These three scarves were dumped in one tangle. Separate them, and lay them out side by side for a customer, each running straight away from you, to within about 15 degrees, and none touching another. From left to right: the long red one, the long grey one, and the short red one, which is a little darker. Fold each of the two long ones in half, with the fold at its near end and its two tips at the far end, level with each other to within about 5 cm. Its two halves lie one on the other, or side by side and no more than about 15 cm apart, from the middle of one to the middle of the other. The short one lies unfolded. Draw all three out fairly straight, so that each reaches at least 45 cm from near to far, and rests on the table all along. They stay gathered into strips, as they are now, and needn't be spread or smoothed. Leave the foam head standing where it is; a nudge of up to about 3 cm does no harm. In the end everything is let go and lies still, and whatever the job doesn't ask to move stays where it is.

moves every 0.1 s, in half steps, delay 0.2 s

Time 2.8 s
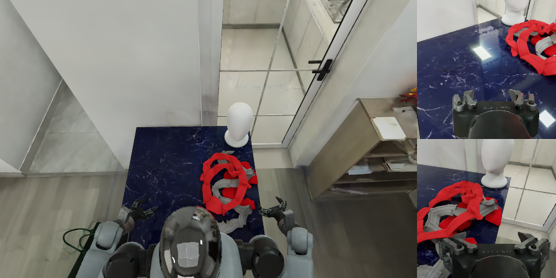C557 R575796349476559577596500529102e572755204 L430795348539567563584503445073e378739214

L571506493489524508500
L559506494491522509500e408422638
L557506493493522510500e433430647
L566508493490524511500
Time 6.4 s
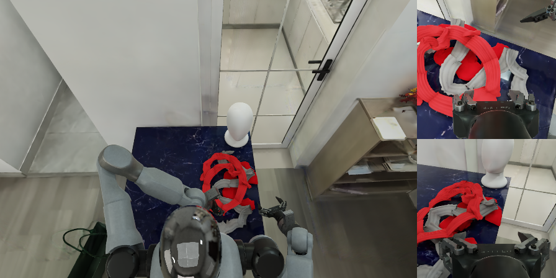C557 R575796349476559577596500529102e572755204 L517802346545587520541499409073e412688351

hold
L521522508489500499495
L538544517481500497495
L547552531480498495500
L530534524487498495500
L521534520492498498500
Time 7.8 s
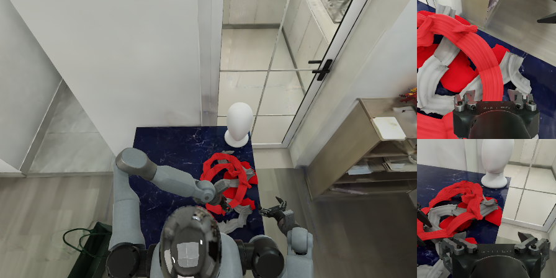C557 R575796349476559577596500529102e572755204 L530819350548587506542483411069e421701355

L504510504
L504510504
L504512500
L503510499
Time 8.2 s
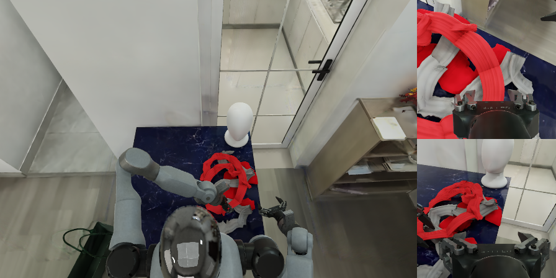C557 R575796349476559577596500529102e572755204 L532821351548587506542483411069e424702355

L502506501498500499460
L502502501498500499460
L499502502500500500460
L498502499500500500460
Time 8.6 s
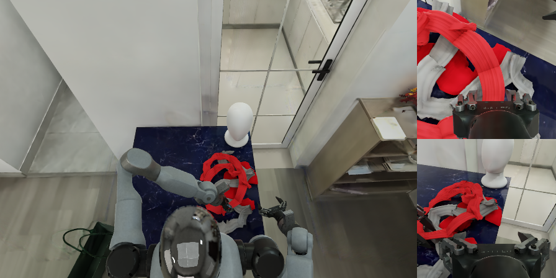C557 R575796349476559577596500529102e572755204 L532822351548587506542483411050e424703355

L498502499500500500464
L498500499500500500465
L498500499500500500465
hold
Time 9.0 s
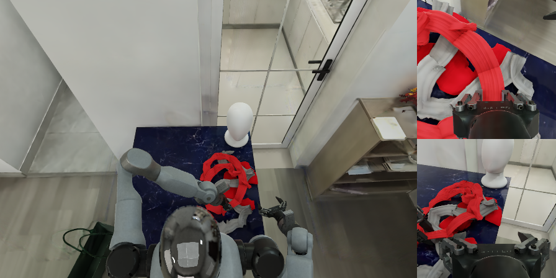C557 R575796349476559577596500529102e572755204 L532823351548587505542483411036e424702355

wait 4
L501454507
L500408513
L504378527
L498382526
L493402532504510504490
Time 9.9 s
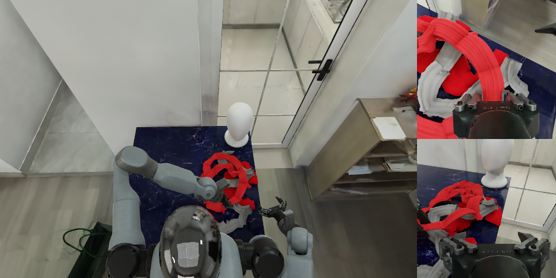C557 R575796349476559577596500529102e572755204 L531809353548588505542482411036e421694354

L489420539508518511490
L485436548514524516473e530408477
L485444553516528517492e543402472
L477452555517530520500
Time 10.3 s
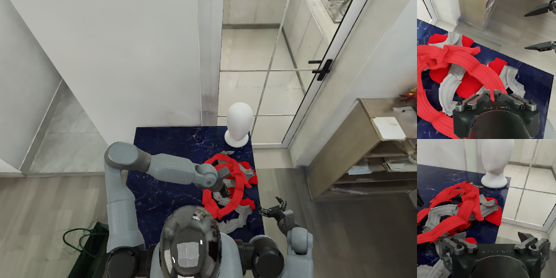C557 R575796349476559577596500529102e572755204 L529792359543590504532489406000e420680350

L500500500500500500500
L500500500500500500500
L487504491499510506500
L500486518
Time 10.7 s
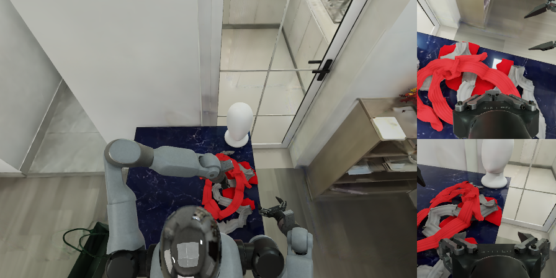C557 R575796349476559577596500529102e572755204 L527789362537593503522494403000e424670347

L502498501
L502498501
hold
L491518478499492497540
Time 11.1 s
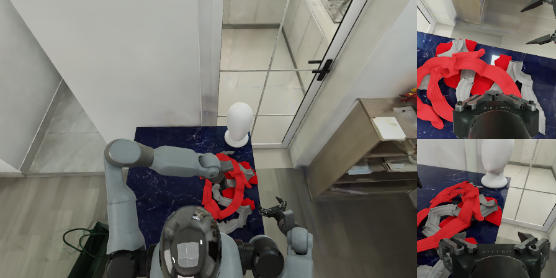C557 R575796349476559577596500529102e572755204 L527787364537593504521496402000e424670347

L481536457498484495540
L477542448496486496540e493494496
L477540448494486495538e496496498
L473540451496484494525
L475538452496486496514
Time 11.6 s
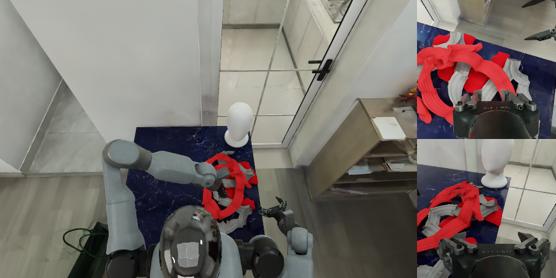C557 R575796349476559577596500529102e572755204 L524793358540591507530494405044e422671347

L476540445496486496500
L480538452496484494500
L475540447496486496500e467558512
L487522469496494498500e470552510
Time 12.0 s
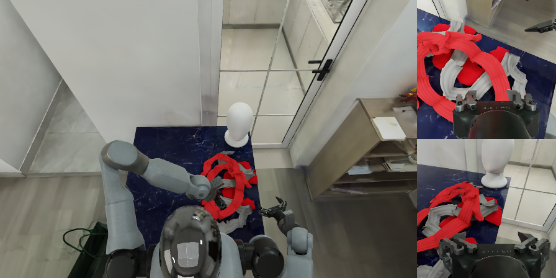C557 R575796349476559577596500529102e572755204 L520800350543589511541491409063e419675348

L494516472495496497500
L494514481499492497500
L488518476499492497500
L489516477497494496500e478538504
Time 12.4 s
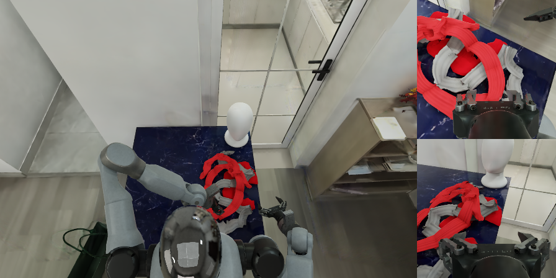C557 R575796349476559577596500529102e572755204 L517805344544589512546489412063e414683350

L493514483e476540504
L496510485498496499500
L497506487
L496506489498496499500
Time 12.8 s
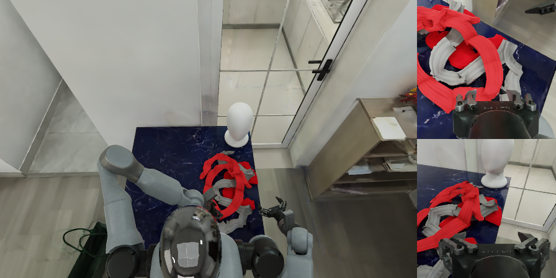C557 R575796349476559577596500529102e572755204 L515808340545588513550487414063e411689351

L496508489e485524499
L494510490498496499500e482526500
L497504492
L499500497
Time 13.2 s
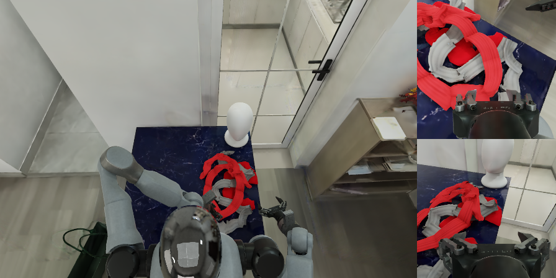C557 R575796349476559577596500529102e572755204 L514809339545588514551487415063e410692351

L500500500
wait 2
L522518509499504497500
L546536516497510496500
L546542521498510499500
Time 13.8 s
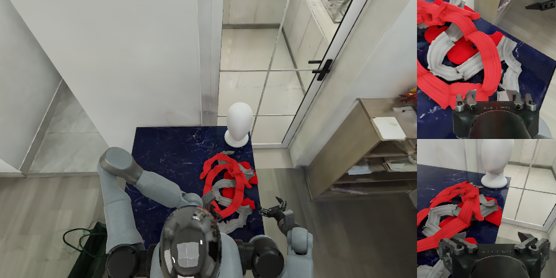C557 R575796349476559577596500529102e572755204 L516810338547587513551486415063e411695352

L536542522500506500500
L530542515498504499500
L520530510
L514526507
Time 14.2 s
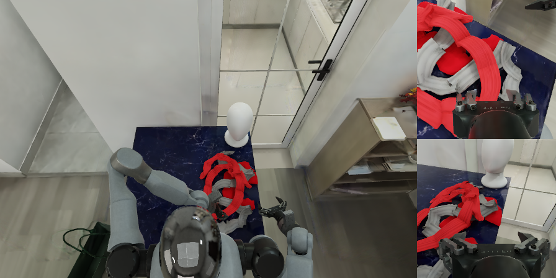C557 R575796349476559577596500529102e572755204 L524819341549587509545484412063e417700354

L513526505
L513528502
L507516504
L506512501
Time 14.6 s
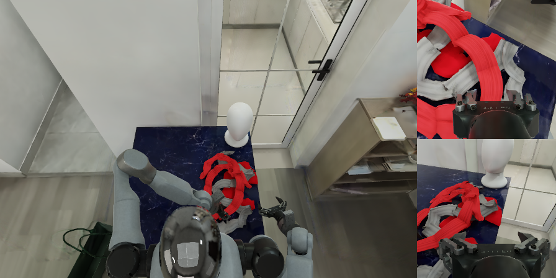C557 R575796349476559577596500529102e572755204 L527823342548587509545483412063e421704355

L507512499
L507514499
L506514501
L506512501
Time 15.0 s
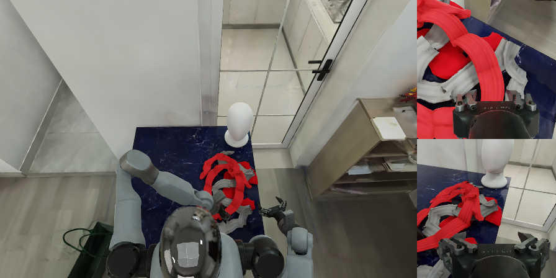C557 R575796349476559577596500529102e572755204 L528826343548587509546483413063e423706355

L504512500
L504512500
L504508500500502500460
L503504499500502500460
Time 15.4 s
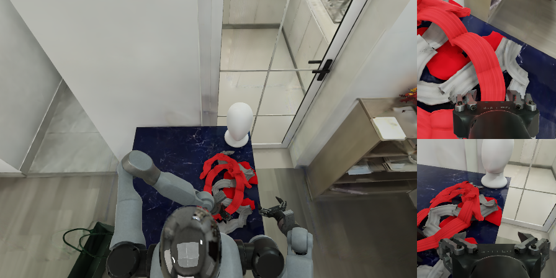C557 R575796349476559577596500529102e572755204 L529828343548587509546483413063e424707355

L501502498499500502460
L499502497499500502460
L501500498500500500460
L500500500500500500460
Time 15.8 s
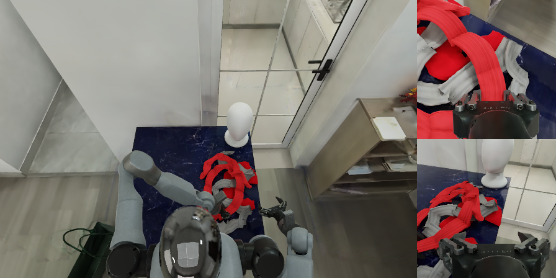C557 R575796349476559577596500529102e572755204 L529828343548587508545483412041e425708355

hold
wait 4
L501466507
L499432515
L503408526
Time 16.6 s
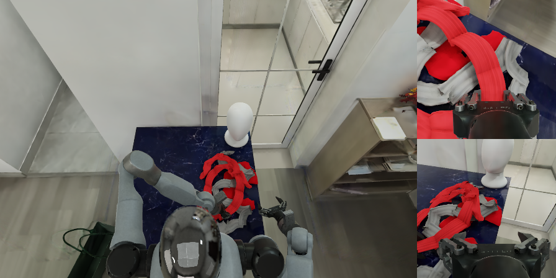C557 R575796349476559577596500529102e572755204 L529828343548587508545483413041e424706355

L502410523
L500414527e465454489
L496416534e462456486
L491424540506512505490
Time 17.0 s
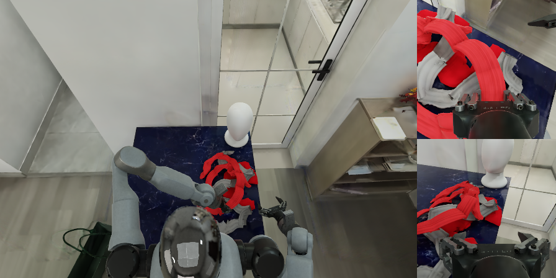C557 R575796349476559577596500529102e572755204 L529812347548588508545483413040e420696354

L489430544512522513490
L487438556516526517490
L486444560516530517490e537404476
L483446565516530517490e543398472
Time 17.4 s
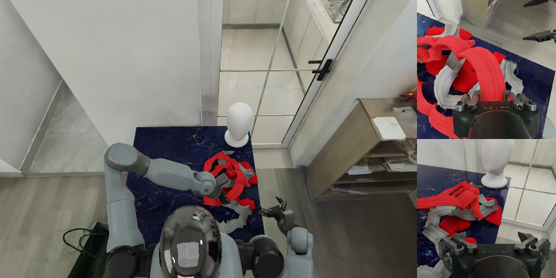C557 R575796349476559577596500529102e572755204 L527798353543590506536489407040e418684351

L475448572517528520490
L476450571517528520490
L478450570517528520490e565404452
L476450571517528520490e563418451
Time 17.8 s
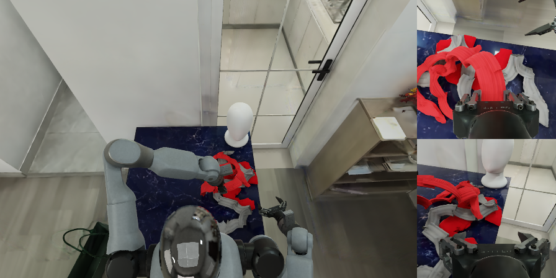C557 R575796349476559577596500529102e572755204 L523786366531595507512504401040e427665344

L475448572515528519490
L477448569515528519490
L481448569515528519490e528470476
L480448566515530519490e516484486
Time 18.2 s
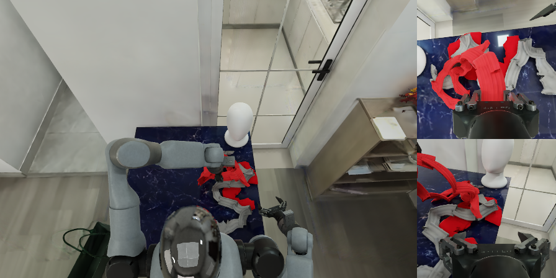C557 R575796349476559577596500529102e572755204 L519778376520597510492512401040e436653338

L478448565516528517490
L479446559514528516490
L478448556513530518490
L475448559515530519490
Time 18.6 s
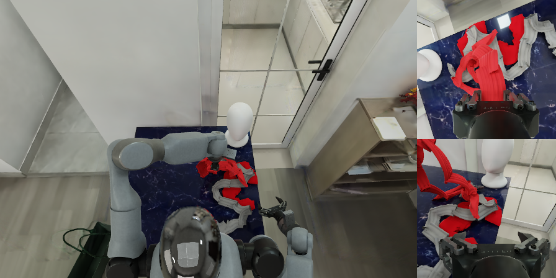C557 R575796349476559577596500529102e572755204 L514768388509598517468519407040e439650335

L474448556514530516490
L465440561512532515490
L452434570511532514490
L442428576509530513490e454502502
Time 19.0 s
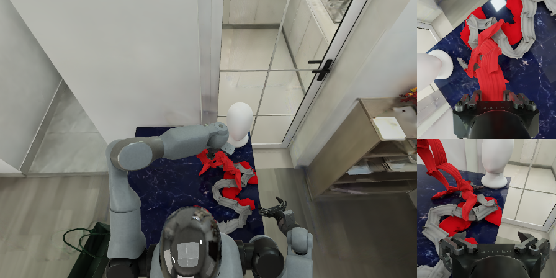C557 R575796349476559577596500529102e572755204 L509757400501597526442521421040e437648334

L436426578507530513490e441514511
L440430571504532509490
L437430567505532512490
L429428570507530513490
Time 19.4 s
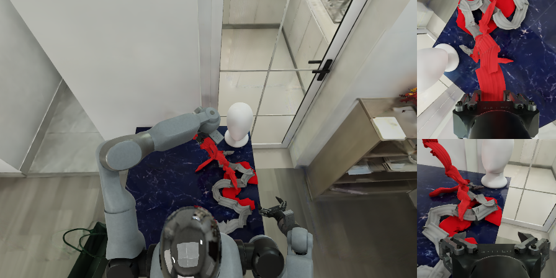C557 R575796349476559577596500529102e572755204 L497744413498595530423518439040e430647333

L429426570510530512490e451510500
L425426570508530511490e447514503
L432432564506532510490
L431430566507532513490
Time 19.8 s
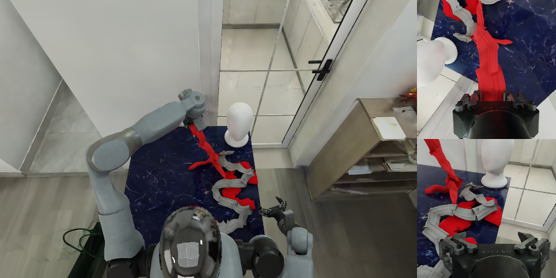C557 R575796349476559577596500529102e572755204 L484731425496594535411513457040e423647332

L427428564507530513490
L422424562508528511490
L418426560509526509490e461516503
L416426556514512503490e453516496
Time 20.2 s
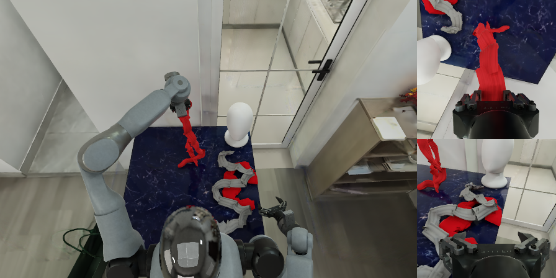C557 R575796349476559577596500529102e572755204 L469717437497592540402504483040e415649331

L419430549520498496490
L419430542520494496490
L418426539520494496490
L413426539520494496490
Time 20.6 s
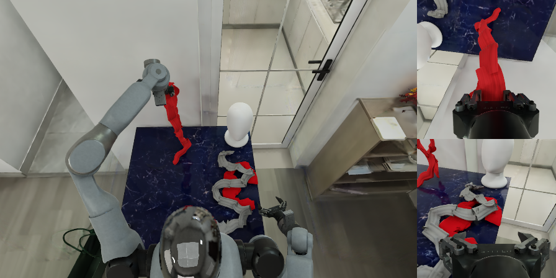C557 R575796349476559577596500529102e572755204 L452704448497586550401505487040e406651329

L410426536521494497490
L423440533519494494490
L436454533515492492490
L458470526510492494490e494498495
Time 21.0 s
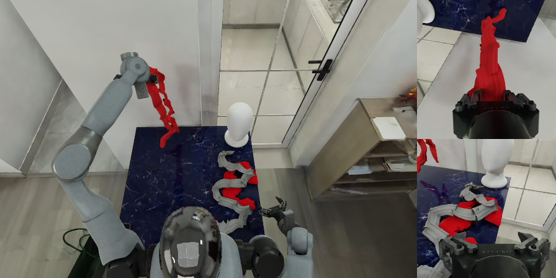C557 R575796349476559577596500529102e572755204 L435690455497578562402509484040e400650325

L478482518507486486490
L485486512505478476490
L485486512507474472490
L482490513508474471490
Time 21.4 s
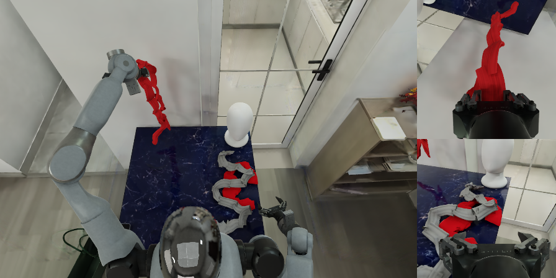C557 R575796349476559577596500529102e572755204 L430686460499575566406521475040e397651324

L485496512505476471490
L487496513505476471490
L488492514505474471490
L487492513505474471490
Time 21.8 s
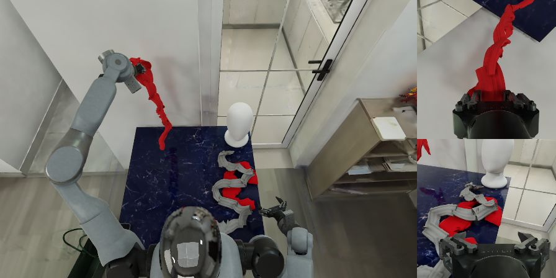C557 R575796349476559577596500529102e572755204 L426684463502572570418541460040e395653324

L487492516507476472490
L486494515507476472490
L487494516505474471490
L490494515505476471490
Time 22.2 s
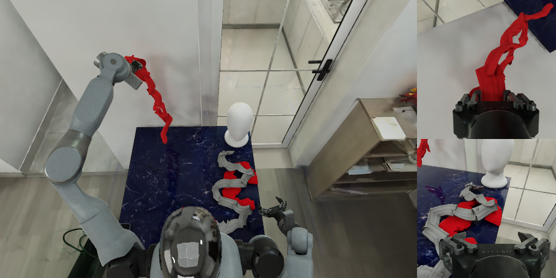C557 R575796349476559577596500529102e572755204 L423682467503568573438558448040e394655325

L487494516507476472490
L487494516507474472490
L490496515505476471490
L492494516505476471490
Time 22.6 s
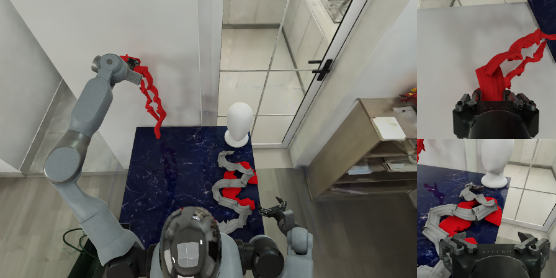C557 R575796349476559577596500529102e572755204 L420681470502564577462571441040e392657326

L490494511504486484490
L491494509505488487490
L492492512505484482490
L492496512505484482490
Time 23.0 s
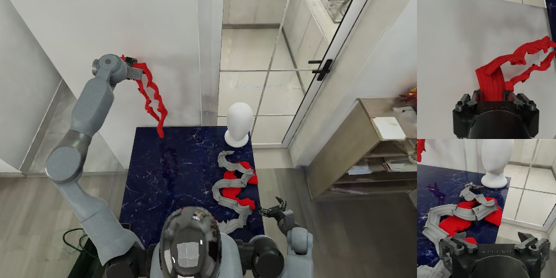C557 R575796349476559577596500529102e572755204 L418680473502562579480577440040e392658327

L493494510504486484490
L496494509505486482490
L492494512506484483490
L494498508504490488490
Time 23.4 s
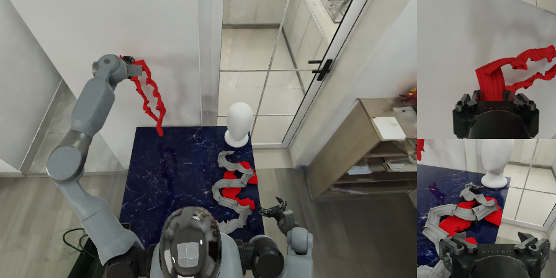C557 R575796349476559577596500529102e572755204 L416679475500560580497580440040e392660328

L498498504501496494490
L497496501
L498496499
hold
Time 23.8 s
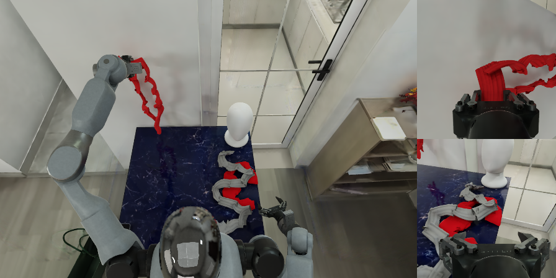C557 R575796349476559577596500529102e572755204 L415679476500558581505581442040e392661329

hold
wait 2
R485504508498488490466
R469508518499478479466
R457506523499472475475
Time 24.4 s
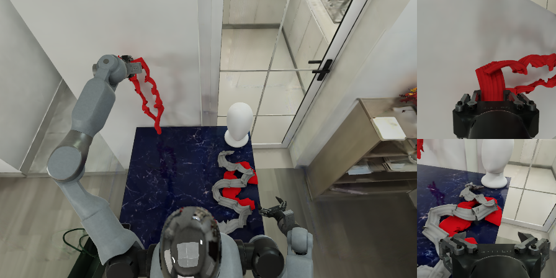C557 R575797350476561576595498532094e575755205 L415679476500558581505581442040e392661329

R453504523498470477493e588478535
R455504522498470477500e593474542
R456508520497470474500
R456510520499472475500
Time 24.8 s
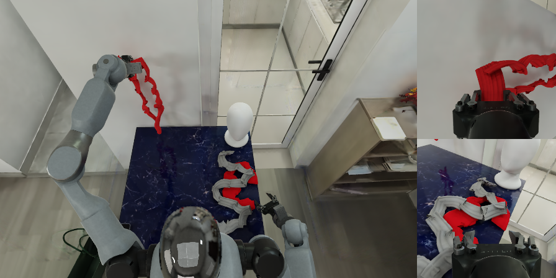C557 R567798354473566570585482550069e589752212 L415679476500558581505581442040e392661329

R455506522498472477500
R456508520498472477500
R457504523499470475500e583474584
R456506520499470475500e582470595
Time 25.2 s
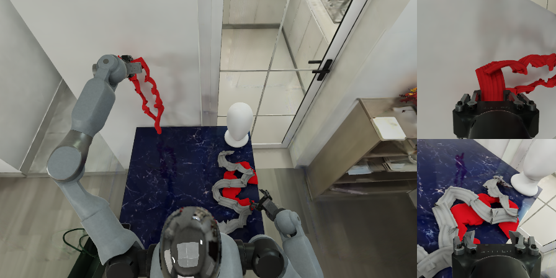C557 R560800358472571564572471563069e603749222 L415679475500558581505581442040e392661329

R458506521497470474500
R458508521497470474500
R460508522499470475500
R462510521497472474500
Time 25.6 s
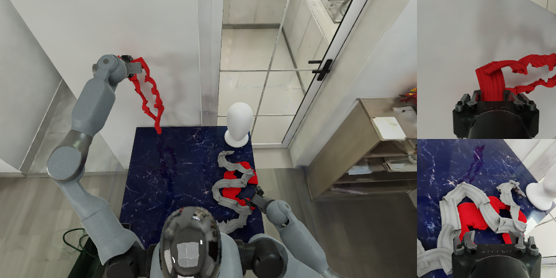C557 R551802362473578557548460578069e620740245 L415679475500558581505581442040e392661329

R465510520498470477500e570340681
R491508513499484479500e539370632
R504506506498496486500e517412578
R503506513501486485500e506452564
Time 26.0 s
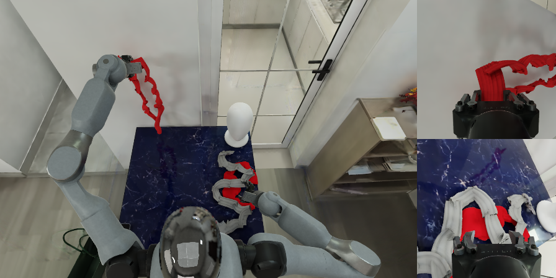C557 R542803366471581552529456585069e631725268 L415679475500558581505581442040e392661329

R503504513502488487500e502476541
R501500512501494494500e500490522
R504498506
hold
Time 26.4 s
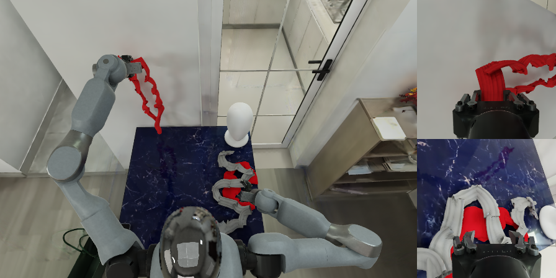C557 R542804367474582551521454586069e632718278 L415679475500558581505581442040e392661329

hold
hold
R487504504497486492500
R470506510496474487500
R459502520496470487500
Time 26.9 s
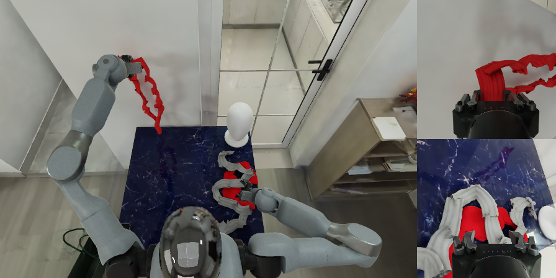C557 R542804367474583549519454587069e632718279 L415679475500558581505581442040e392661329

R461504520494470486500
R454508524497472483500
R446512527500476482500
R438526525502488479500
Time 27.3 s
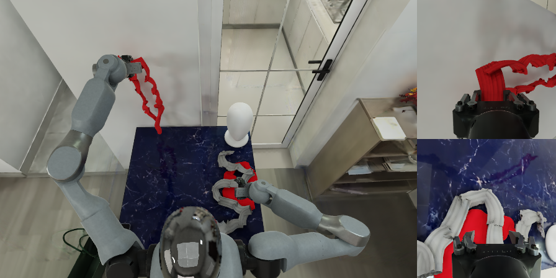C557 R535806370475588540492457590069e627731290 L415679475500558581505581442040e392661329

R440534530507498477500e369738503
R446542518505508482500e372700496
R459558520500508491500e399634492
R463564520e436576490
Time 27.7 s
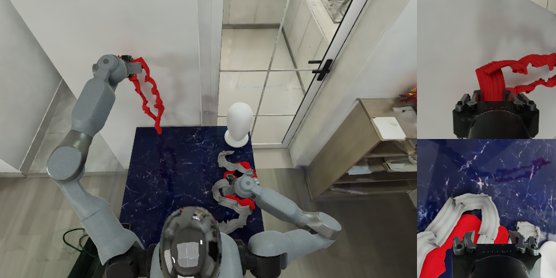C557 R527810375485590541478456587069e616752297 L415679475500558581505581442040e392661329

R485558526
R491540518
R495532515
R494530513e472530484
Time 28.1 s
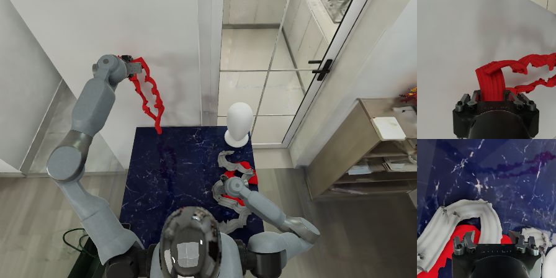C557 R521821380487590541480457588069e602769296 L415679475500558581505581442040e392661329

R495528511e468534479
R493522505
R497512505
R498508508
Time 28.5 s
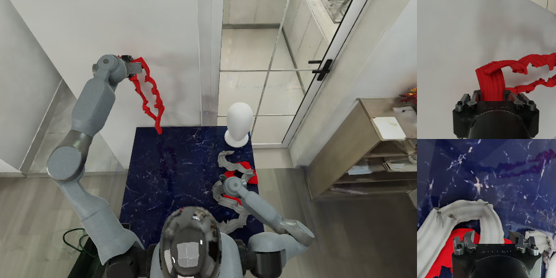C557 R520826382487590541479457588069e598773294 L415679475500558581505581442040e392661329

R498510508e480520486
R496512507e475524483
R495512502
R497510505
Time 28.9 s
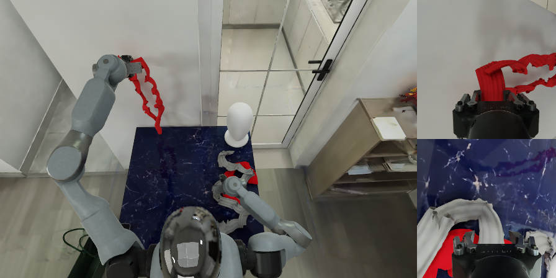C557 R520828383487590541479457588069e596775293 L415679475500558581505581442040e392661329

R498510508
R497506505500500500460e487512491
R499502502500500500460e488510489
R498500499501502503460
